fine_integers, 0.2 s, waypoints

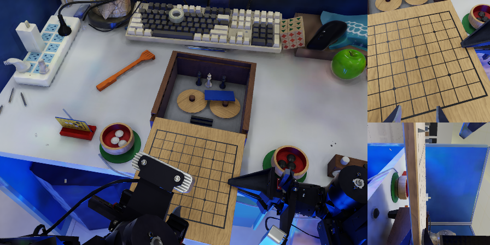R 314 -87 92, 8 100 0, -2 0 100, 6. L 237 18 154, 72 -26 -64, -34 -94 0, 29. Camera 75 -28 605, 57 8 -82, 13 -99 0
31445,-8722,9157,736,21711,21718,599,23659,1814,15394,26810,-4780,12501,2884

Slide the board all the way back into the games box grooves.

32027,-8731,9078,965,21770,21747,0,23645,1810,15384,26802,-4773,12502,2976
